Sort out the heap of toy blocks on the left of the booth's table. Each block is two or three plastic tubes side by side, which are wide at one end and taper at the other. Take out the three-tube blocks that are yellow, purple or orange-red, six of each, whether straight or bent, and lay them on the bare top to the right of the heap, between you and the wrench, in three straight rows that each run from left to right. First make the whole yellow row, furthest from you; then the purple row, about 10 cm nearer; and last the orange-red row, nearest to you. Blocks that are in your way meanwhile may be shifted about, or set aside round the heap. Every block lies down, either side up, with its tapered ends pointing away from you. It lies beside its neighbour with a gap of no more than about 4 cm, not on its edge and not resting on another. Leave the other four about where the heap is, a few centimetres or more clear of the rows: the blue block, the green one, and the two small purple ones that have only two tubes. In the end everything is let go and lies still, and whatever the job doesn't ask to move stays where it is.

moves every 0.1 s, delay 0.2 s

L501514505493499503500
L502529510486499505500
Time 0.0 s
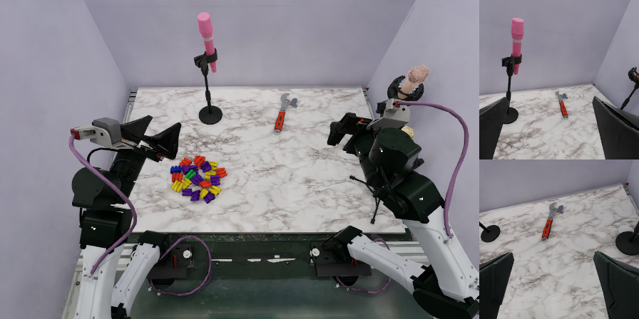C560 R573636358504515599598518494087 L455618349534469589588476458088

L502540514479498508500
L502544514476497509500
L500541512476496510500
L499540509476496511500
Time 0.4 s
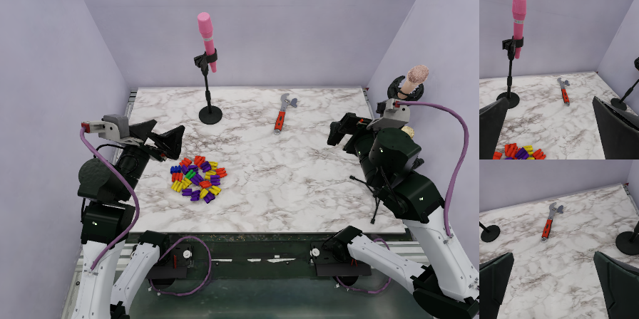C560 R573636358504515599598518494087 L456628354535487593589474463088

L497538508477495511500
L497537508477495511500
L497537507477495511500
L496536506477495511500
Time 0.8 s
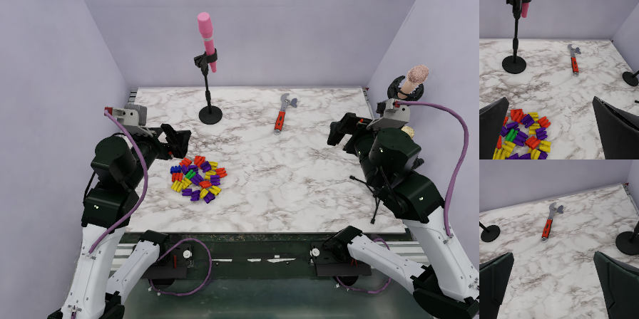C560 R573636358504515599598518494087 L457642359532518593593474474088

L496534505478495512500
L497533504479495512500
L497532504479495512500
L496533504479494511500
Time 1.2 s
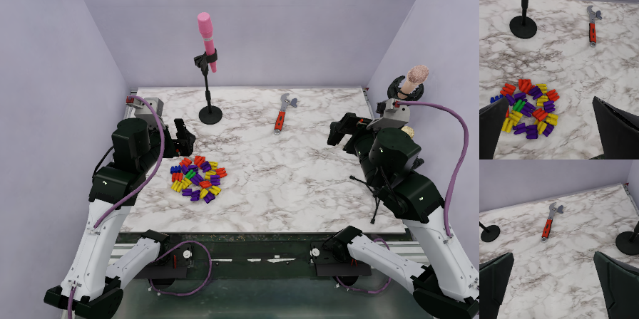C560 R573636358504515599598518494087 L458654362525542587596478483088

L495531505479493511500
L496531505480493510500
L497530505480493510500
L497527504483494509500
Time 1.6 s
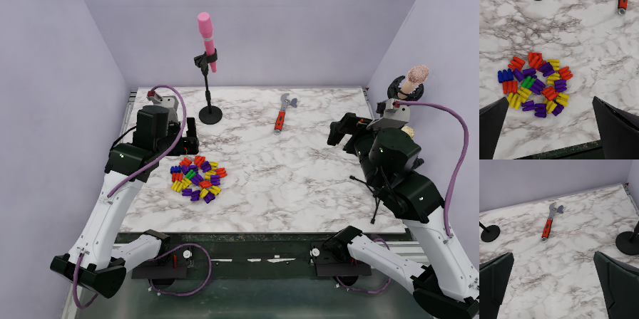C560 R573636358504515599598518494087 L458666366515565574599486492088

L497519502486495508500
L498514501490495506500
L498508501493496505500
L498505501495497504500
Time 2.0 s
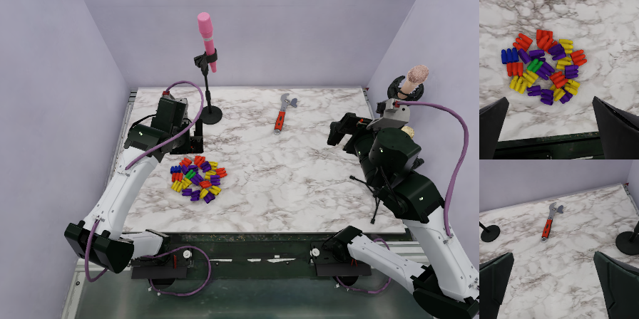C560 R573636358504515599598518494087 L458677368506580560600494498088

L498503501497497504500
L499502501497497503500
L499501501498497503500
L500501502498498503500
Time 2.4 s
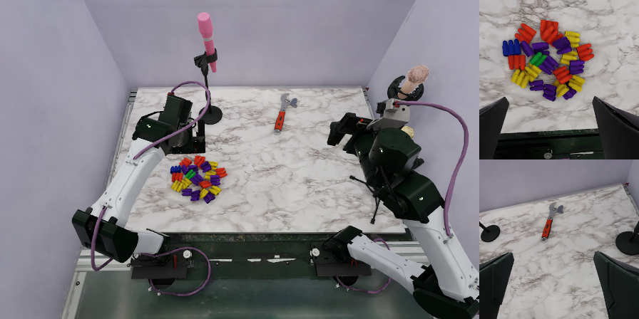C560 R573636358504515599598518494087 L458681368502583555600497501088

L500501502498498503500
L500498501499499503500
L499496500
L499493499
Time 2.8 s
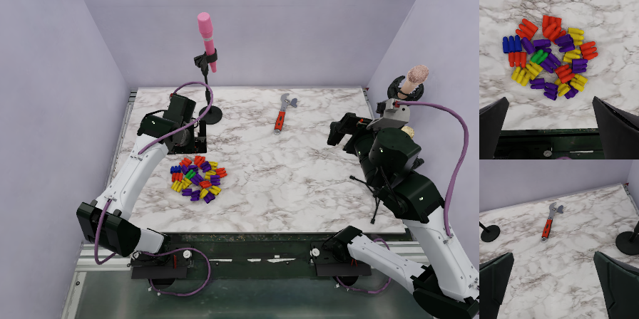C560 R573636358504515599598518494087 L458684369500586551600499502088

L499492499
L499492499
L499492499
L499493499
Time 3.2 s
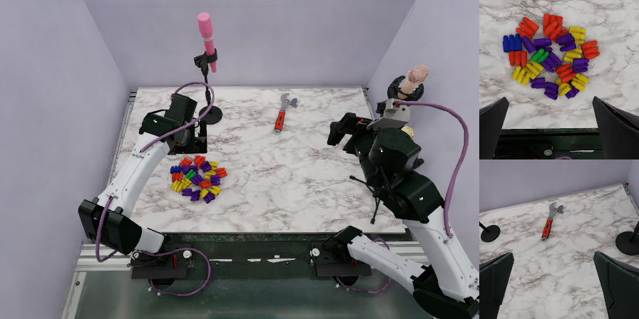C560 R573636358504515599598518494087 L458684369499586551600500502088

L499495499
L499497499
L500497499
L500498500
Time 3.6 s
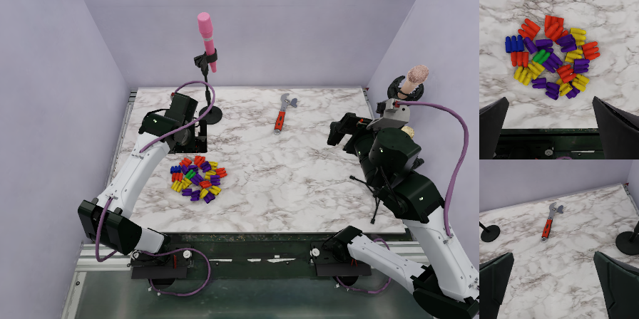C560 R573636358504515599598518494087 L458682369498586552600501502088

L500498500
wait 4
L493511497498505499482
L485524493496510498482
L485527493495511498487
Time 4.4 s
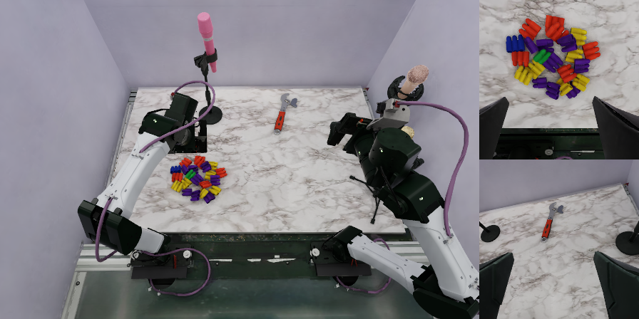C560 R573636358504515599598518494087 L458682369498585552600501502083

L483536492493515498500
L487537495493519497500
L490537496494519497500
L487538495494521496500
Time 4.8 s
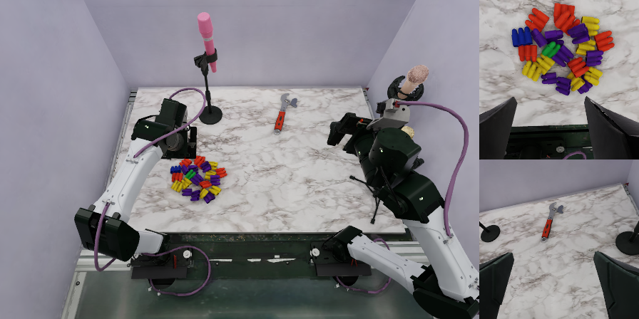C560 R573636358504515599598518494087 L451690366503589546600500494070

L487538495495524494500
L490533496496522494500
L488535494496523494500
L492535495497524493500
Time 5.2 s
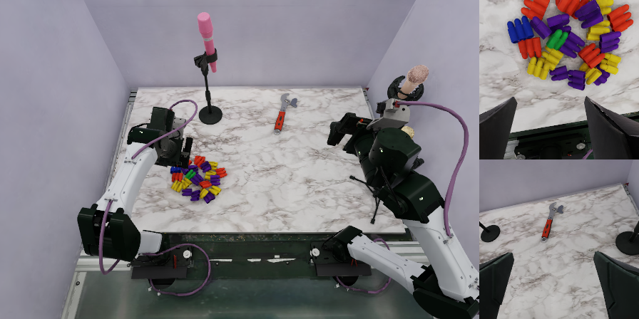C560 R573636358504515599598518494087 L444701363511592538598497480070

L492537494496523493500
L493536494496520493500
L498533496497517493500
L501531497497515493500
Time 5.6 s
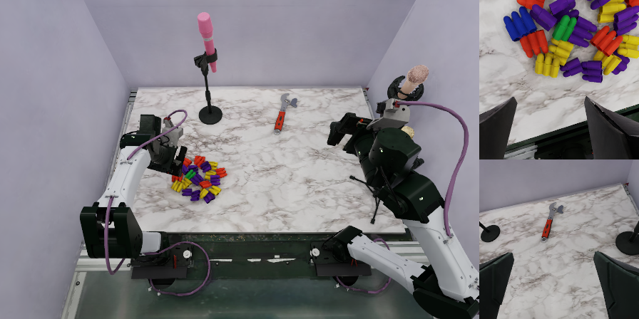C560 R573636358504515599598518494087 L439708361519592533593493465070

L502528497498512494500
L502525497498510494500
L503523496497509494500
L503522496497508494500
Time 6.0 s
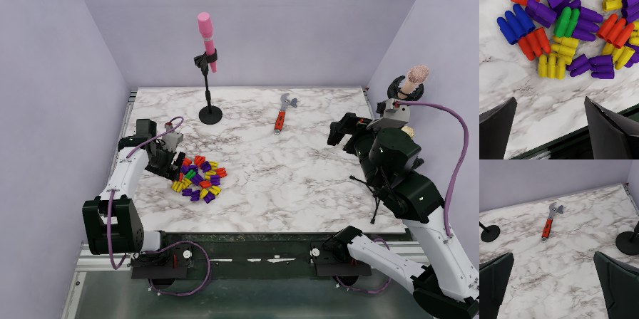C560 R573636358504515599598518494087 L438713361524592531589491456070

L503522495496507494500
L502523494496507494500
L503520494496506494500
L504517494497505495500
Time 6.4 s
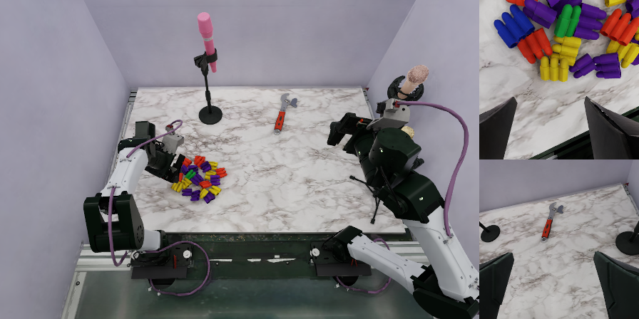C560 R573636358504515599598518494087 L437716361526592529587490451070

L506515494497504495500
L506514494497503495500
L506513494497503495500
L506512494496503495500
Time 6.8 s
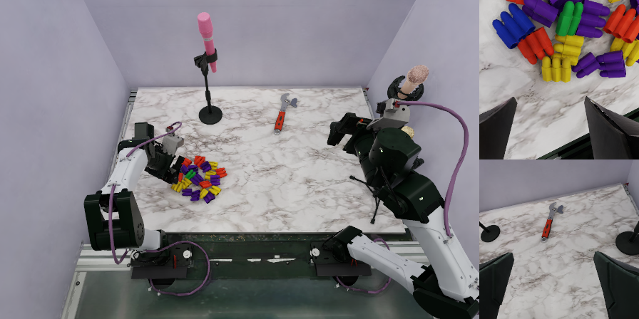C560 R573636358504515599598518494087 L436717361527592528586490449070

L505511494496502495500
L503507497497501496500
L502503498
hold
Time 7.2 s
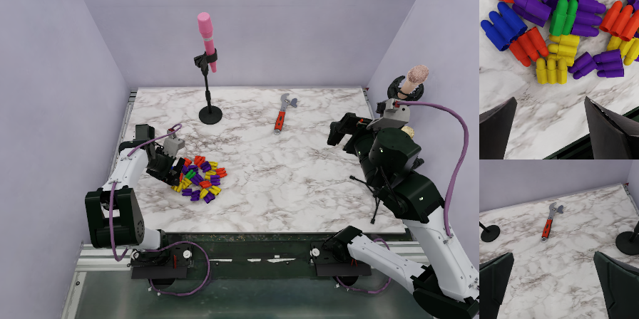C560 R573636358504515599598518494087 L437720359531592525584485448070

hold
hold
hold
hold
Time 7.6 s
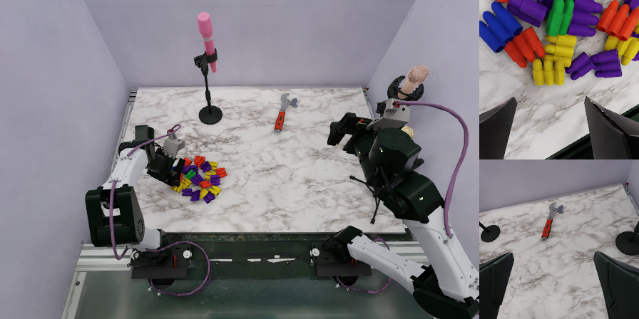C560 R573636358504515599598518494087 L438720359533591525584484448070

L500509501
L500517501
L500517501
L502518501
L502515504
L502514504
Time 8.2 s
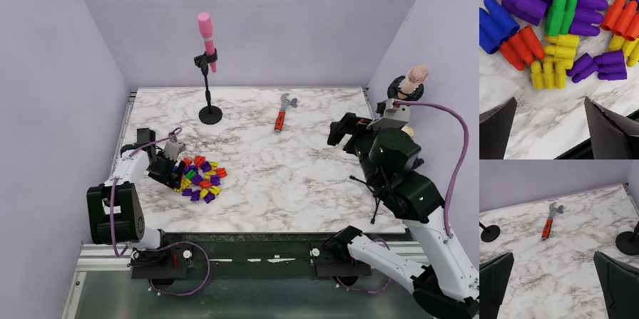C560 R573636358504515599598518494087 L438725359533592523584483448070

L502513503
L503511503
L503510503
L504510502
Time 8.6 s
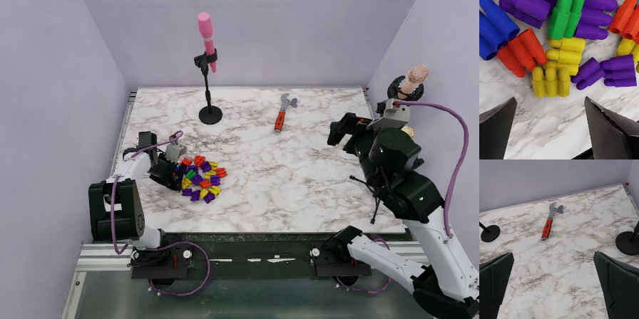C560 R573636358504515599598518494087 L438729359533591524584484448070

L504510502
L504507502
L503506501
L503505501
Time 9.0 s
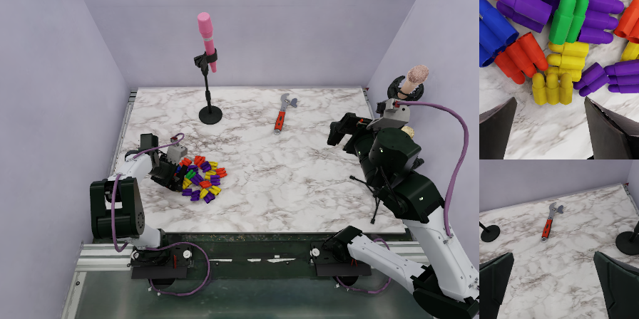C560 R573636358504515599598518494087 L438732359533591525584484448070

L502504500
L502503500
L502502500
L502501500
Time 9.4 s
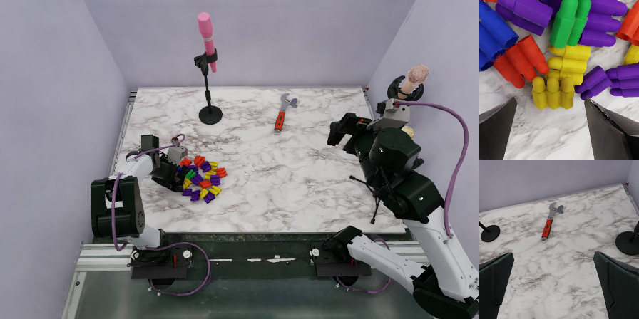C560 R573636358504515599598518494087 L439732360533591525584484448070

L502501499
L502501499
hold
hold
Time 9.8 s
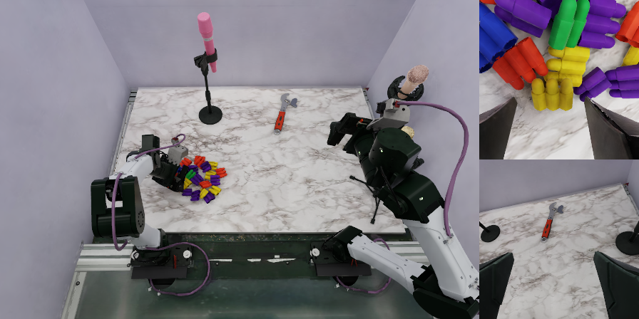C560 R573636358504515599598518494087 L439732360533591525584484448070

hold
L498501500
hold
hold
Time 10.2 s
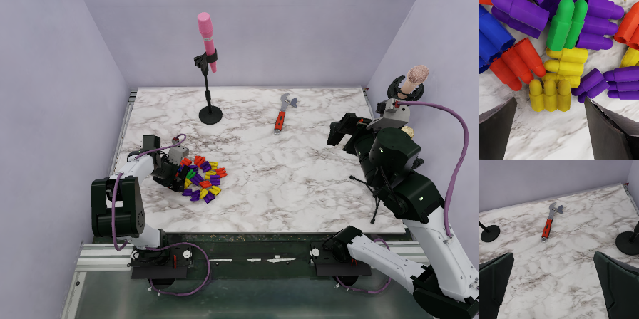C560 R573636358504515599598518494087 L439733360533591525584484449070

hold
hold
hold
L500501500
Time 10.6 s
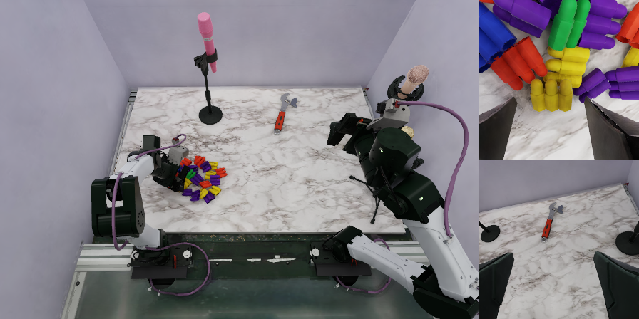C560 R573636358504515599598518494087 L439733359532591525584484449070

L501502501
L501502501501500500460
L501501501501500500460
L501500501501500500467
L501499501501500500486
L501499501501500500486
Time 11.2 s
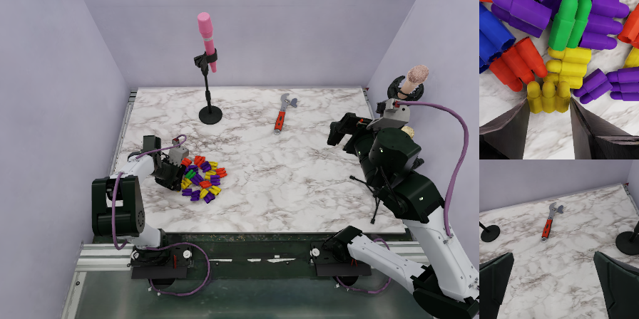C560 R573636358504515599598518494087 L439734359532591525584484449040

L501499501501500500486
L501495501
L500491501
L500483501
L500476501
L506464504500499500490
L512454509501498501490
L525460514499495502490
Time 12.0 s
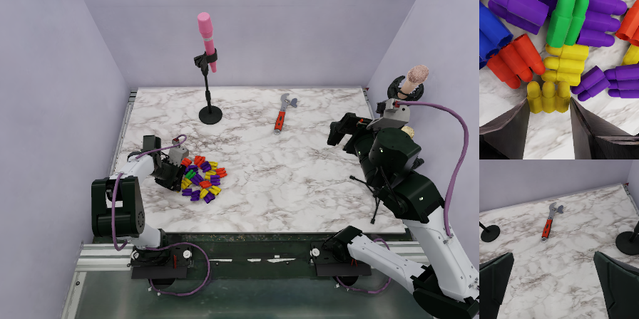C560 R573636358504515599598518494087 L439731359532592524584484449040

L533471514497491503490
L538482512494487503490
L525490508494488503490
L524494511494485503490
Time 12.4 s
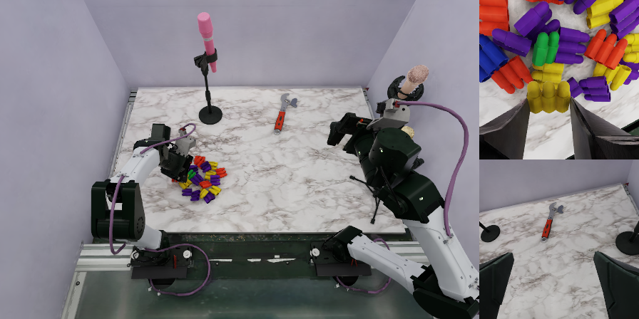C560 R573636358504515599598518494087 L450722364530592526585486450040

L526495514494484504490
L534494520495483505490
L528493516496487504490
L525494516496485505490
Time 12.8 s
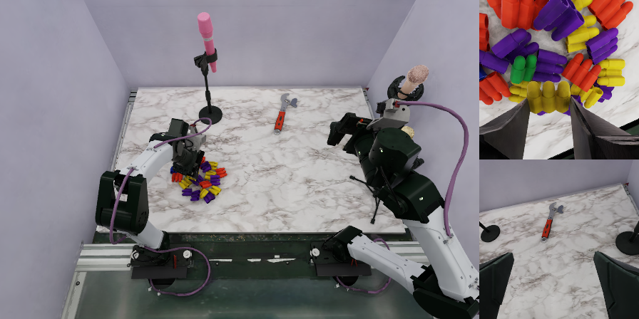C560 R573636358504515599598518494087 L460722367524594523590487459040

L525493516496483505490
L533493520496482506490
L527494514497487505490
L525495513496486505490
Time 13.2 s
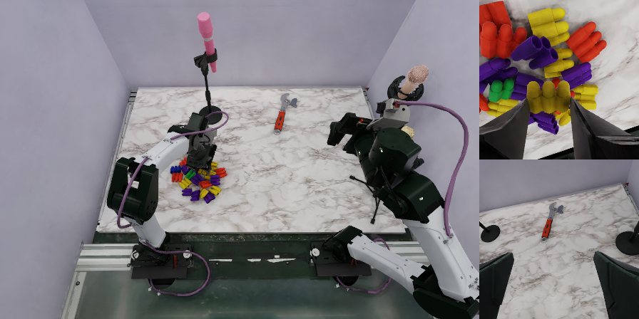C560 R573636358504515599598518494087 L471722373518596522595489470040

L524494514496484506490
L531494519496483507490
L525495513497487506490
L524497509497487506490
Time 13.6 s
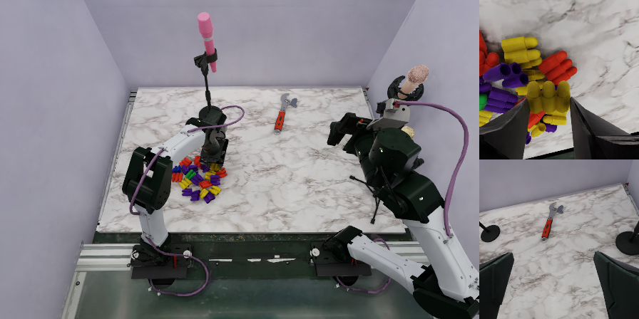C560 R573636358504515599598518494087 L481722378513597521598491481040

L522498510496486507490
L527498515497485507490
L527506514497487507490
L519511507497488507490
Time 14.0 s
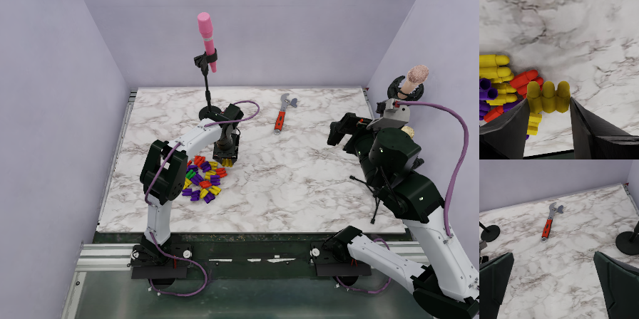C560 R573636358504515599598518494087 L492723383507598520599494491040

L509511504497489507490
L500510503498492505490
L496508503500494504490
L494505503500497503490
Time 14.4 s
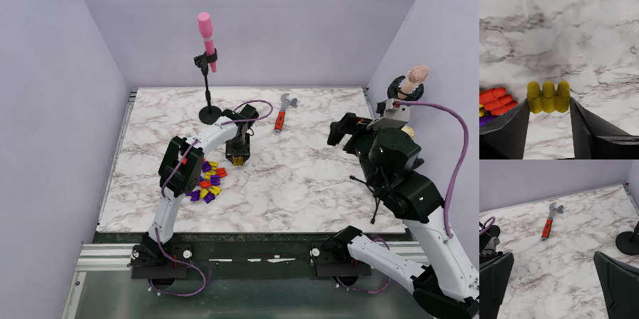C560 R573636358504515599598518494087 L500728384502599517600498500040

L494506503501498503490
L494509502500498503490
L494511502500498503490
L494511502500499503490
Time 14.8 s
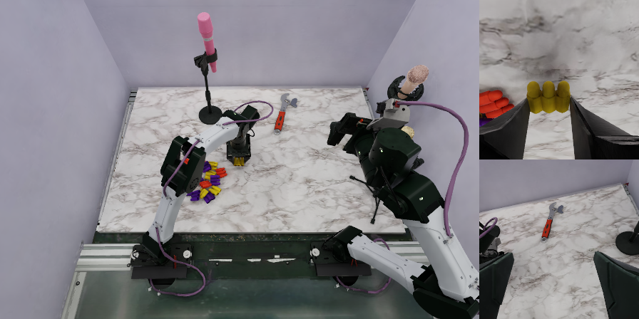C560 R573636358504515599598518494087 L500729384502598517600498501040

L495511502500499503490
L495511502500499503490
L495510502500499503490
L494508502500499503490
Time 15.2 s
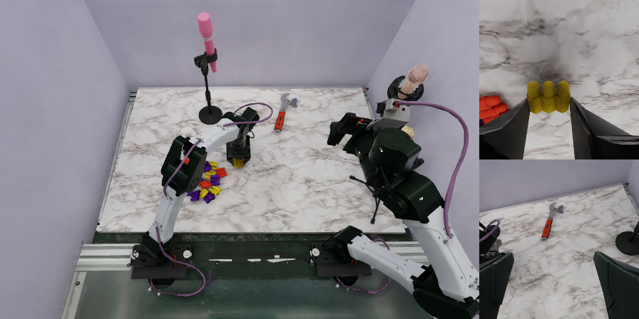C560 R573636358504515599598518494087 L500732384501599517600498502040

L494506502
L494504502
L494504502500499503490
L494504501500499503490
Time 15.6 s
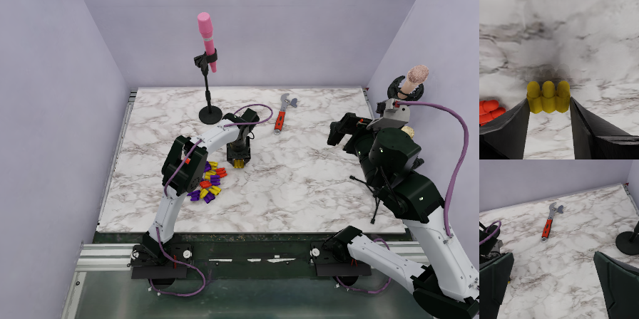C560 R573636358504515599598518494087 L500733384501598517600498502040

L494503501500499503490
L494503501
L495502500
L496501500
L497500500
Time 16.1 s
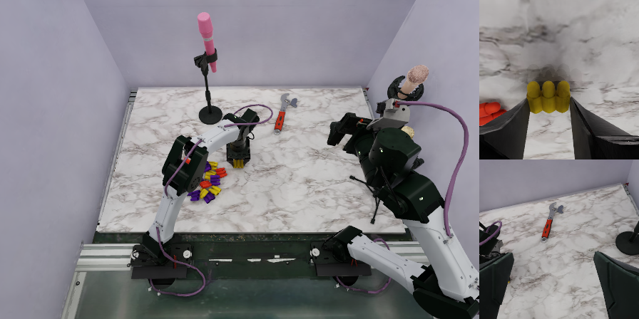C560 R573636358504515599598518494087 L499734385500598518600500502040

hold
hold
hold
L500499499500500500517
L500499499500500500517
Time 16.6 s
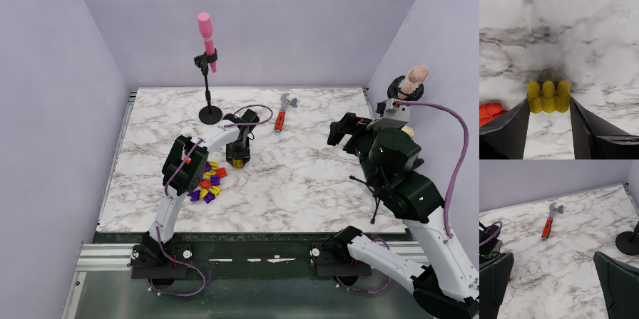C560 R573636358504515599598518494087 L499734385499598518600501502040

L500499499500500500515
hold
L501492501
L502485503
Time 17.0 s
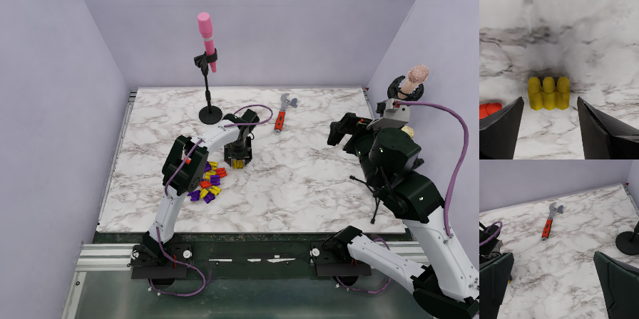C560 R573636358504515599598518494087 L499734385499598518600501502055

L502472503
L503461505
L490451499503497495500
L477445492505493492500
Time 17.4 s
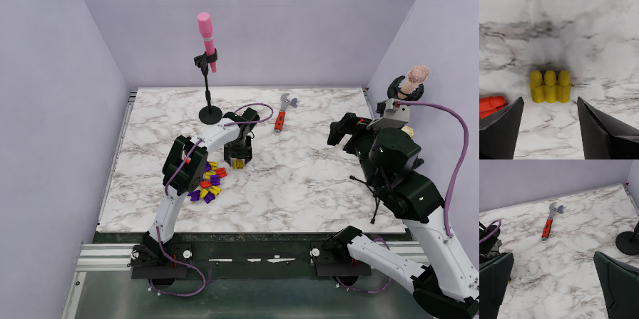C560 R573636358504515599598518494087 L499729385498599517600501502055

L464449487506491489500
L459448489509489485500
L464457495510490484500
L469470499511492483500
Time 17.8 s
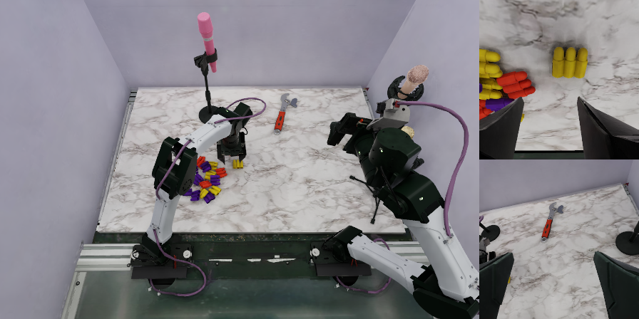C560 R573636358504515599598518494087 L488720380500598517599498510055

L472480500511493482500
L473484499510494483500
L472482501511494482500
L475480505513496482500
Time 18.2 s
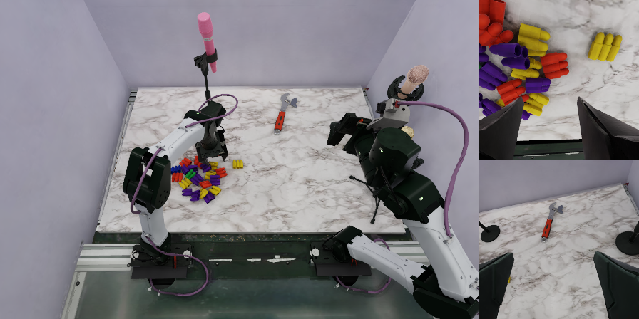C560 R573636358504515599598518494087 L474716376507598521596488523055

L477483504513497484500
L485484505512500486500
L495491508511501488500
L502496510511502489500
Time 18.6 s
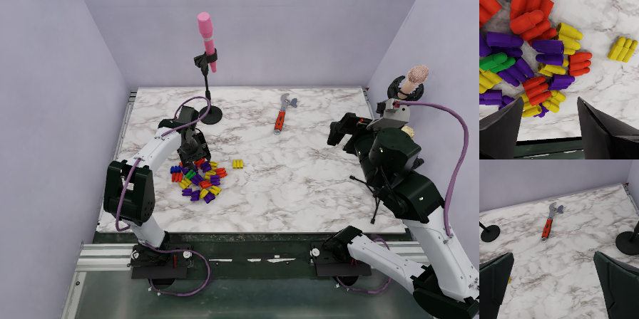C560 R573636358504515599598518494087 L462715373515595526592476533055

L504500510510502491500
L504499510510502492500
L504494513511502492500
L504492513511502492500
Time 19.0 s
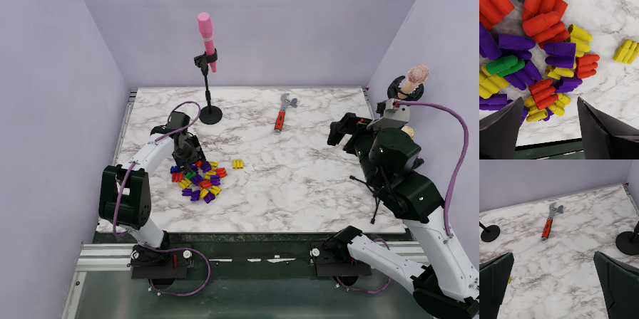C560 R573636358504515599598518494087 L461720373520594527590471534055

L504492513511502492500
L504492512511502493500
L504491512511502493500
L505488512510502494500
